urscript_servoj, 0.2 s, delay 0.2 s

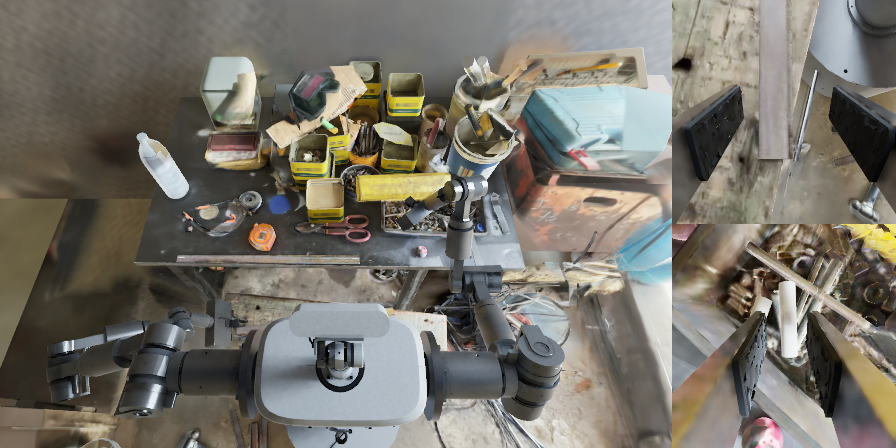R joints 149 -89 -93 -86 21 127 -23, 545 -224 67, 26 23 -94, 64 -77 -2, 23. L joints -78 -31 150 -116 -33 32 29, 237 381 -271, 6 -48 -88, -99 -13 0, 55. Camera -109 -4 1235, 47 2 -88, 1 -100 -1
servoj([2.5983, -1.5463, -1.6255, -1.5025, 0.3707, 2.2223, -0.4090]) # right
rq_move(192) # right
servoj([-1.3674, -0.5371, 2.6144, -2.0238, -0.5782, 0.5543, 0.5077]) # left
rq_move(105) # left

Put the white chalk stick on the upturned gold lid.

servoj([2.5833, -1.5581, -1.6051, -1.5076, 0.3397, 2.2193, -0.4359]) # right
rq_move(198) # right
rq_move(110) # left
